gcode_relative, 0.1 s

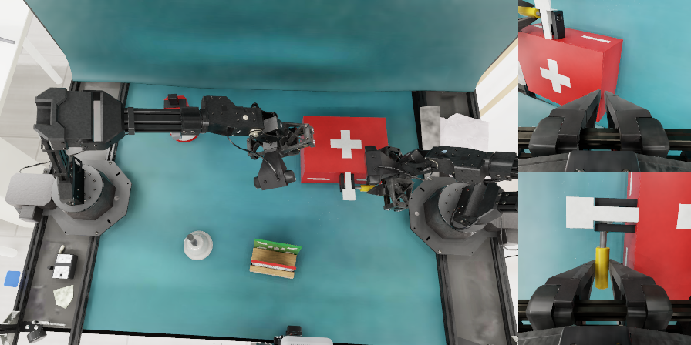R 52 -259 73, -4 40 -91, 100 6 -2, 15. L 109 -53 151, 10 -44 -89, -8 89 -44, 0. Camera -254 9 988, 34 2 -94, 5 -100 0

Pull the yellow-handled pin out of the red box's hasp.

T1 G91 G1 X2.1 Y3.9 Z-0.5 A0.0 B0.0 C0.3 S0.0
T2 G91 G1 X0.4 Y-1.9 Z-9.5 A-0.5 B0.3 C0.5 S0.0
